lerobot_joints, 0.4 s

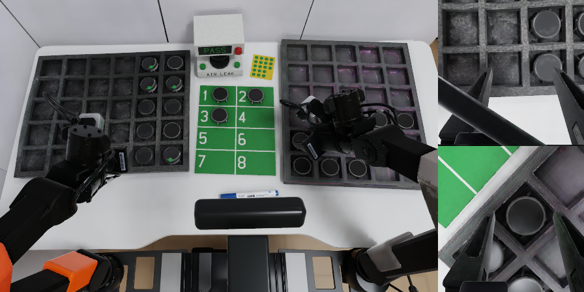R joints 22 94 -51 14 9 -17, 302 -183 63, 40 36 -84, 66 -76 0, 56. L joints -21 71 -43 19 14 -16, 259 272 124, 64 -1 -77, -1 -100 0, 59. Camera 9 25 790, 35 1 -94, -2 -100 -2
{"right_j1.pos": 22.3, "right_j2.pos": 93.7, "right_j3.pos": -51.0, "right_j4.pos": 14.1, "right_j5.pos": 9.0, "right_j6.pos": -17.4, "right_grip.pos": 55, "left_j1.pos": -20.9, "left_j2.pos": 71.1, "left_j3.pos": -43.1, "left_j4.pos": 19.4, "left_j5.pos": 13.5, "left_j6.pos": -15.5, "left_grip.pos": 58}

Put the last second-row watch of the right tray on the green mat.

{"right_j1.pos": 21.7, "right_j2.pos": 93.5, "right_j3.pos": -49.9, "right_j4.pos": 13.1, "right_j5.pos": 9.4, "right_j6.pos": -18.0, "right_grip.pos": 55, "left_j1.pos": -20.9, "left_j2.pos": 71.1, "left_j3.pos": -43.1, "left_j4.pos": 19.4, "left_j5.pos": 13.5, "left_j6.pos": -15.5, "left_grip.pos": 59}
